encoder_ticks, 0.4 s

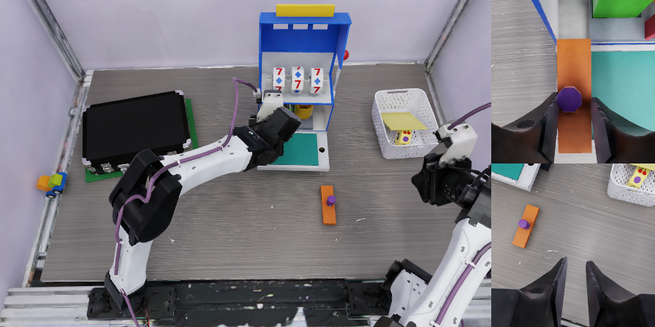R joints -38 44 58 -64 -41 -38, 197 -336 250, 79 22 -57, 27 -96 0, 19. L joints -50 115 87 -23 -34 -34, 383 -24 114, 76 -4 -65, -5 -100 0, 32. Camera -168 15 970, 49 1 -87, -1 -100 -2
1612,2550,2711,1325,1578,1619,19,1484,3359,3041,1790,1660,1665,32

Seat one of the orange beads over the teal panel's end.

1612,2550,2711,1325,1578,1619,19,1483,3358,2997,1841,1661,1671,22
